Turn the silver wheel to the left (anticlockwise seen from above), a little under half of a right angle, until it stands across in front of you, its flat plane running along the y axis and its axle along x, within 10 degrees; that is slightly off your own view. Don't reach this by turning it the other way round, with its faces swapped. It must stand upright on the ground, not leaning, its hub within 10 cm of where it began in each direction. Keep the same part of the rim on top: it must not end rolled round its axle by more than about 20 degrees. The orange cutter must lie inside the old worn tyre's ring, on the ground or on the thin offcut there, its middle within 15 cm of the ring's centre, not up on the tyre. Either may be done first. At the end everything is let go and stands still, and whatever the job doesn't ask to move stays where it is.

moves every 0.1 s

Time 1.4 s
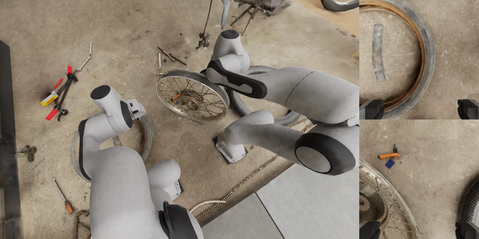C569 R544658372498600502588501547078e599579268 L430666311501600497589501546078e483577211

R497496506499498498465 L496500497500498500500
R494493513498495496465 L491500495500496500500
R486488531495487491480 L479500488500491500500
R479486547491480487500 L468500481500487500500
R467495564485472485510 L456500470500482500500
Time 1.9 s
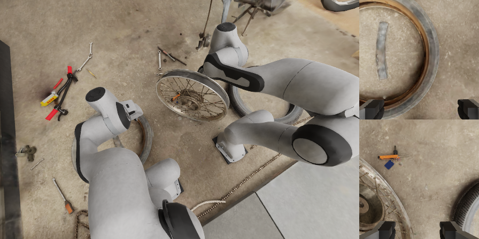C569 R542654377502600502585497553046e596577272 L426666309501600498586500551078e484577211

R458505578481467484500 L448500462500478501500
R451526583478462488500 L445500454499475501500
R447543583476460491500 L445500449499473501500
R447560574476459498500 L449500445499473501500
R448569564476460503500 L453499442499473501500
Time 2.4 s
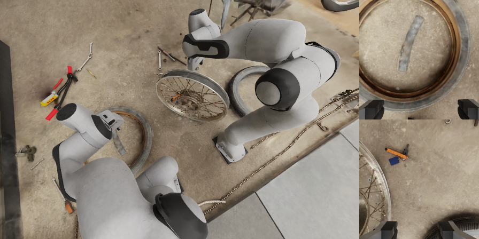C569 R527660402516598488553502585042e577572309 L407666293502600498567500574078e487578213

R449575548478460510500 L458499439499473501500
R449577535479461516500 L462499436499473500500
R449578520482463522500 L467499433499473500500
R449578510485464526500 L472499431499473500500
R452577497488466530500 L478498428499472500500
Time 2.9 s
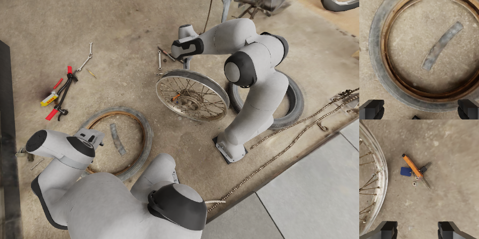C569 R508690412506595470500531595042e560584338 L391667267502600499536500593078e492578216

R455574488490468532500 L483498427499472500500
R459569478493471534500 L489497428499473500500
R463566470495473534500 L494497429499474500500
R469558463497477533500 L499497436499477500500
R473552459499480531500 L503497442499479500500
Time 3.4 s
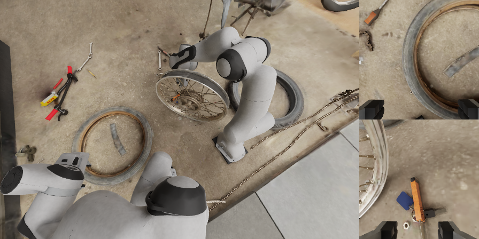C569 R494712405483590460459530586042e557592349 L385667243502600500507500600078e496579219

R479542462500485526500 L505497453499483500500
R484535465501488522500 L507498461499486499500
R490526474501492516500 L507498472499489499500
R494521481501494511500 L507498479499492499500
R497514489501497507500 L506498487499495499500
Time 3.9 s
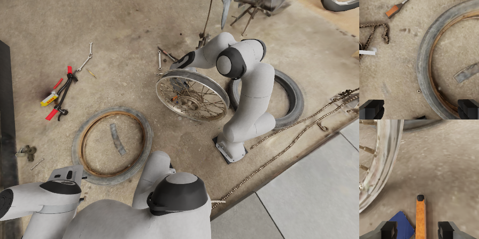C569 R487725393467583456440518578042e558596354 L386667229502600501489500599078e499580221

R498509494501498505500 L505498492499497499500
R499505497501499503500 L505498495
R499504497 L505498496
R500504497 L505498496
R500504497 L505498496
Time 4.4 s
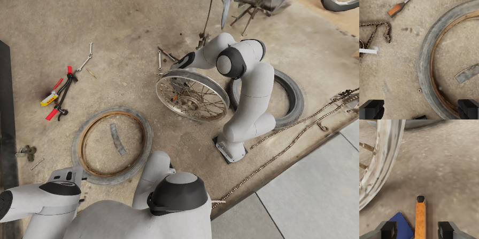C569 R487726392466583456439516577042e558597355 L386667229503600500488500599078e500580221

R500504497 L504498497
R500503498 L503498498
R500502499 L502499499
hold
hold
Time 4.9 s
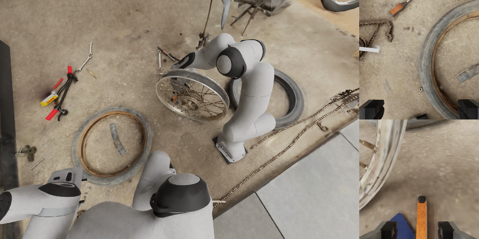C569 R487727392465583456438515577042e558597355 L387666228503600500487501599078e501580221

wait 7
R500507500
R501513499
R501521499
R500527498499499500500
R500526499
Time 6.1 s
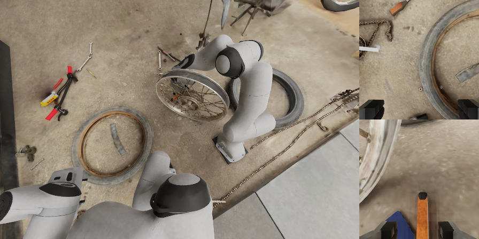C569 R488732391465583456438515577042e558599357 L387666228503600500487501599078e501580221

R499522501
R497514503500499501460
R497508505500499501460
R497504505500499501473
R498503503500500500488
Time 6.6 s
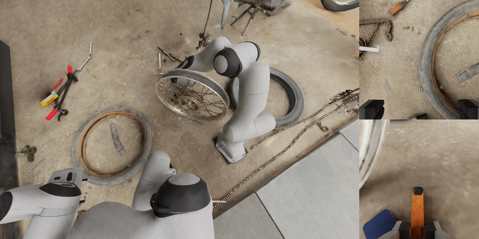C569 R488735391465582456438515577012e557602359 L388666228503600500487501599078e501580221

R499503502500500500488
R499502502500500500488
R499496502
R499490502
R499477502
R500464501
R501455499
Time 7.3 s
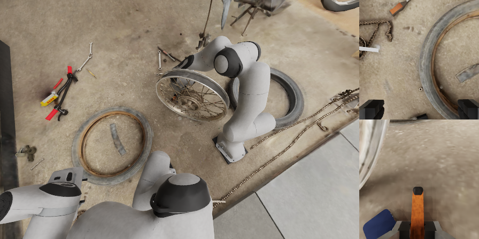C569 R487734392464583457438514577012e557602359 L387666228503600500487501599078e501580221

R502450497
R504459495
R506472492498501498490
R507483489498501497490
R507490488497501497490
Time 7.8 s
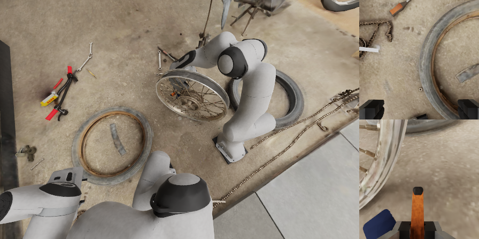C569 R486723394463583457437512577012e559596354 L387666228503600500487500599078e501580221

R507492489497501497490
R506492491497501497490
R505491493
R504492495
R503494498
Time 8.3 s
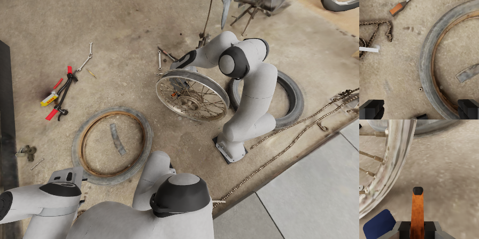C569 R487721391465582455438515577012e559594353 L387666228503600500487501599078e501580221

R502498499
hold
R500503501
R500503501
R499503501
R499503501
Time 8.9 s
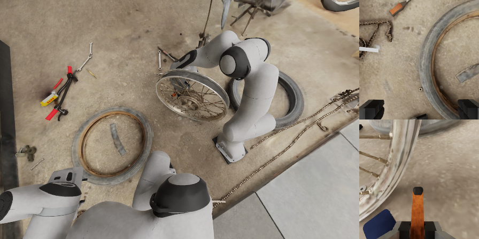C569 R488720391465582455438515577012e560593352 L387666228503600500487501599078e501580221

R499502501
R499502501
R499502501
R499502501
R494500508
R490497516
R477486530
R465476541500500502490
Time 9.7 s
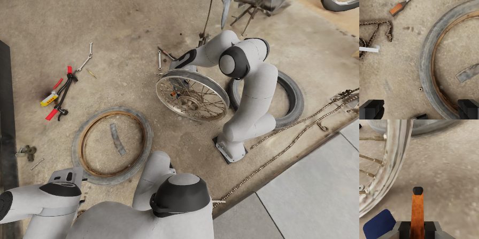C569 R485719395466583456438515577012e559594353 L387666228503600500487501599078e501580221

R451461546501501503490
R441452547501501503490
R433444538502501503490
R428441530503501503490
R425440517504502503490
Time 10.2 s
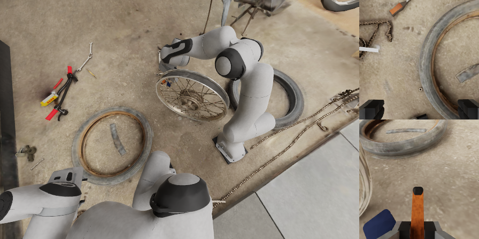C569 R466699408461583459439510579012e555597353 L387666228503600500487501599078e501580221

R424441508504502504490
R423444495505503504490
R423446486505503504490
R424452473506504504490
R425456465508504505490
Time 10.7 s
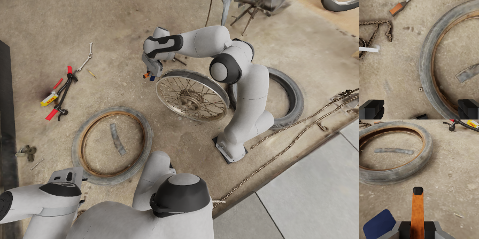C569 R439679404456583466442503581012e548597349 L387666228503600500487501599078e501580221

R429464453509506505490
R433470444510506505490
R440478435510507504490
R446485429509508504490
R454494423509508503490
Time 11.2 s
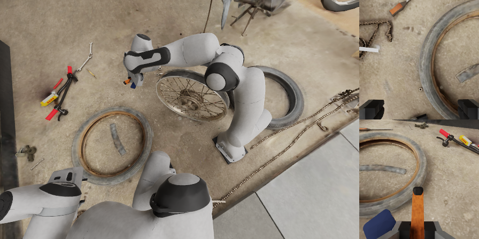C569 R416671384450583476447493584012e540596341 L387666228503600500487501599078e501580221

R460500421508508503490
R465507420507509502490
R469511420506509502490
R472516422505509502490
R474519422504509502490
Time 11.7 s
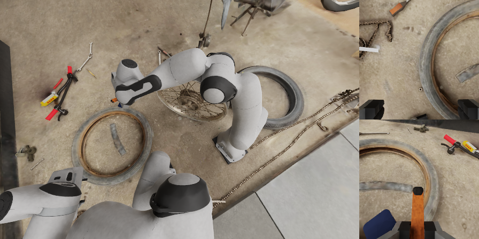C569 R399675349446583485455487589012e531595328 L387666228503600500487501599078e501580221

R474524424502510502490
R473529425501510501490
R471534427498510501490
R469537428496510501490
R466542432493510500490
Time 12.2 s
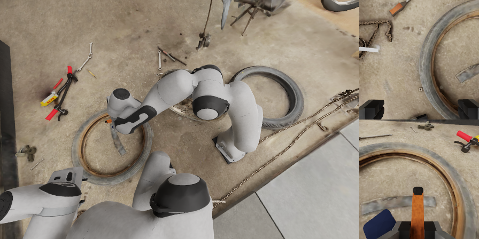C569 R391687318447584488465492593012e522601316 L387666228503600500487501599078e501580221

R462546435491511500490
R458555446488511499490
R456564454485511499490
R459573471486509499490
R463579484487507500490
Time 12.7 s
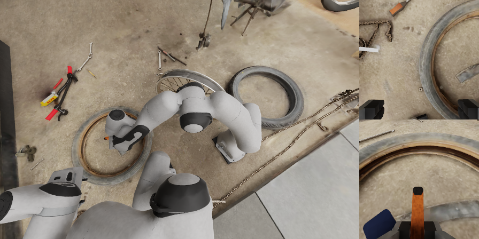C569 R382710298451585480475508597012e510617309 L387666228503600500487501599078e501580221

R470574494490505501490
R476566499493504502490
R480549500496503504490
R482534500498502505490
R484520498499500505490
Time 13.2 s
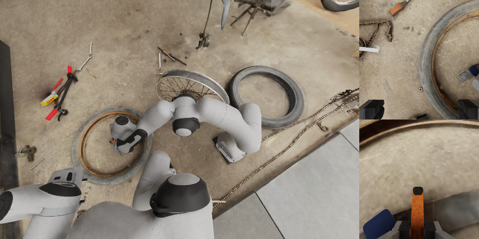C569 R379734298452585477480515597012e503637310 L387666228503600500487501599078e501580221

R485512497499500505490
R488506497500499505490
R491506498500499504490
R493506498501498503490
R494506497501498503490
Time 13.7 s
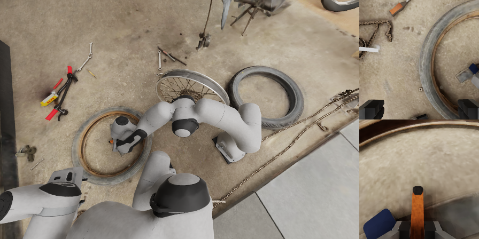C569 R377734298451584476481516597012e502640310 L387666228503600500487501599078e501580221

R495506497501498503490
R495506497501498503490
R496506497501499503490
R497506497
R498506497
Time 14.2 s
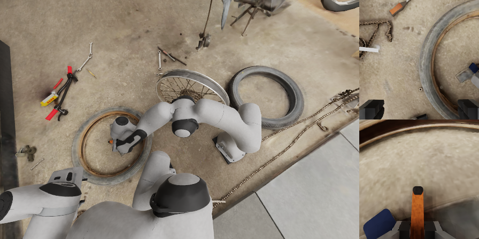C569 R376734298450583476479515597012e502641310 L387666228503600500487501599078e501580221

R498506497
R498506497
R498506497
R499506497
R499506497
R499506497
R499506497
R499506497
R499506497500500501516
R499506497500500501516
R499506497500500501516
R498502498
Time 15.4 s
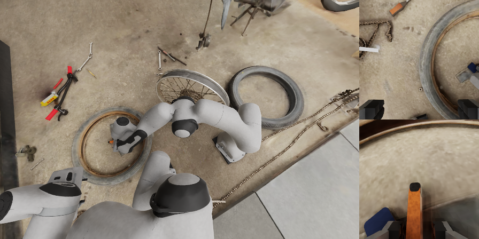C569 R376736298450583476479515597029e502642310 L387666228503600500487501599078e501580221

R497499497
R498499497
R499499498
hold
R500491500
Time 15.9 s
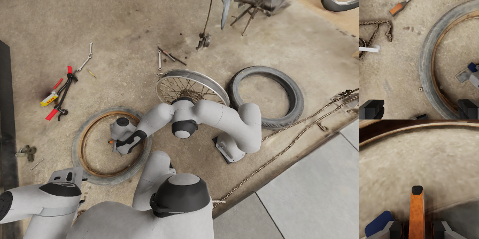C569 R376736297449582476479515597028e502642310 L387666228503600500487501599078e501580221

R501482501
R500460500
R500438501
R507416503501501497540
R518403505501501494540
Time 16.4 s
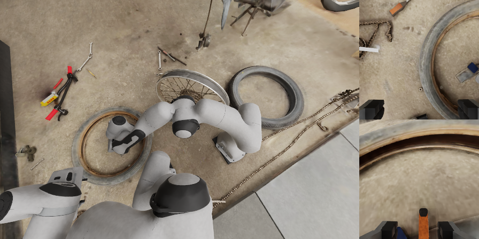C569 R372722295446580476478514596052e503635309 L387666228503600500487501599078e501580221

R538401511501502489537
R554404517501504487515
R572413524502505485500
R584421529503506484500
R594429533503506483500
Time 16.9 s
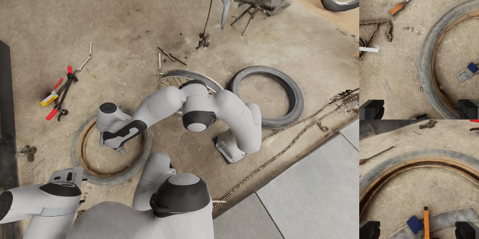C569 R381689299452585478480514597077e515608309 L387666228503600500487501599078e501580221

R601434535503507483500
R605439536503507483500
R608442536503507484500
R609445535503507485500
R610447535503508486500
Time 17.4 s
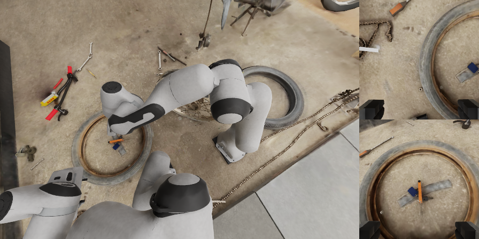C569 R404668310462591482485514598077e535587309 L387666228503600500487501599078e501580221

R610449535503508487500
R610450534503508487500
R609452534503508488500
R608453534502508489500
R606453534502509491500
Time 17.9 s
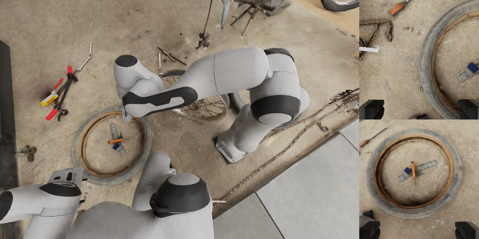C569 R435646323472595486493512599077e564574304 L387666228503600500487501599078e501580221

R605454534502509491500
R604454533502509492500
R603455533502508493500
R603457533502510492500
R603460534503512491500
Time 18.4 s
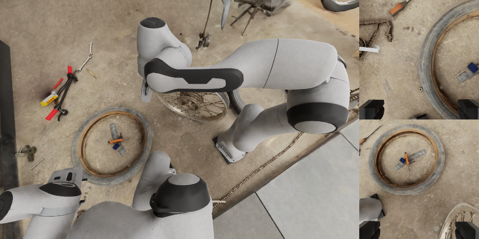C569 R463625336475596488503513599077e587571296 L387666228503600500487501599078e501580221

R606468534503515489500
R607475533503518487500
R606487530504520484500
R603496528505522482500
R592505522505521482500
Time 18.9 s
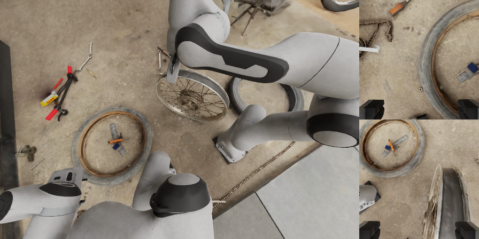C569 R494612349485599494520509598077e601574288 L387666228503600500487501599078e501580221

R581510517505519483500
R565513511504516486500
R553514507504513488500
R540513503503510490500
R532512500502509492500
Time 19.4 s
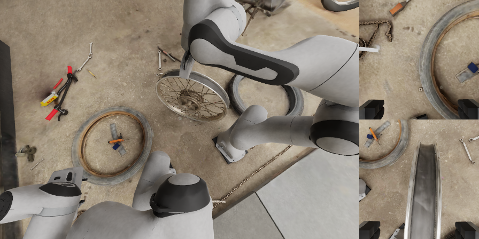C569 R508613354495600498531503595077e605576283 L387666228503600500487501599078e501580221

R527512498502508493500
R525511498502507494500
R525511498502507494500
R525510498502506494500
R521509498502505495500
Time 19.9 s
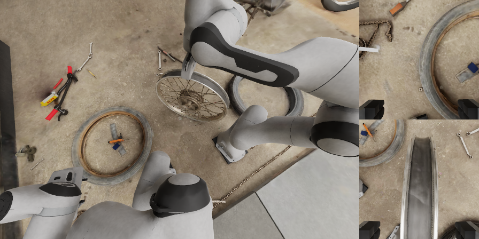C569 R510614354498600499534502594077e606576283 L387666228503600500487501599078e501580221

R515506497501504497500
R508503498
R502501499
hold
R497500501
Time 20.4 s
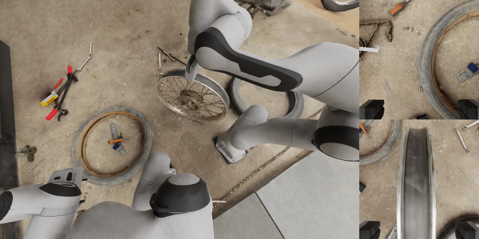C569 R515615353500600500538500593077e608578280 L387666228503600500487501599078e501580221

R496500501
R497500502
R497500502
R497499502
R497499502
R498498502
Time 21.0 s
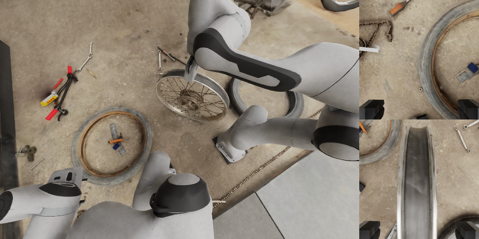C569 R515616353501600500538500593077e608578280 L387666228503600500487501599078e501580221

R498498501
R498497501
R498498501
R499498500
hold
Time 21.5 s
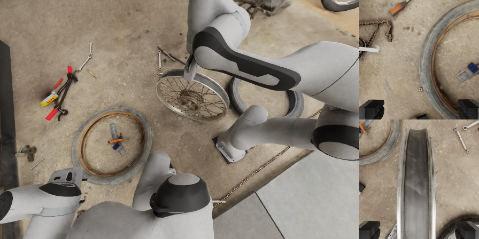C569 R514615353500600500538500593077e607577281 L387666228503600500487501599078e501580221

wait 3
R499506499
R498512499
R498521500
R498530500
R499530500
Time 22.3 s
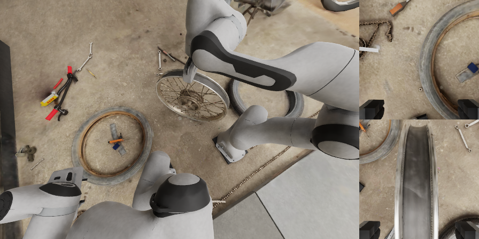C569 R514618353502600499537500593077e607577281 L387666228503600500487501599078e501580221

R499526499
R500518499501500502495
R500511499501500503495
R500506499501500503495
R501505499501500503495
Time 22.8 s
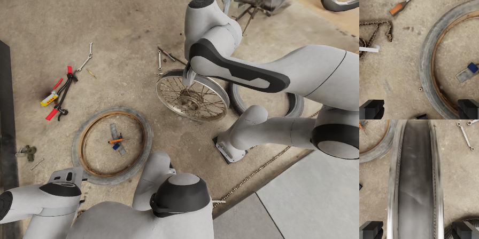C569 R513624354502600499537500593071e607577281 L387666228503600500487501599078e501580221

R501504498501500502495
R501504498501500502495
R502504499501500502495
R502503498501500502495
R502503500501500501495
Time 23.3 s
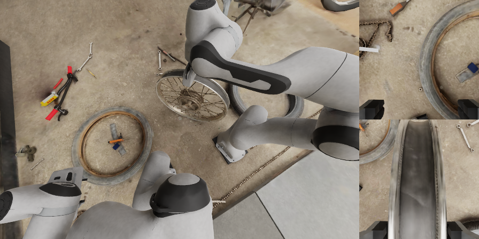C569 R513624353500600500537500593055e608577280 L387666228503600500487501599078e501580221

R502502500500500501495
R501501500500500500495
R502500503499498500508
R503500507498495500500
R505499510497490500500
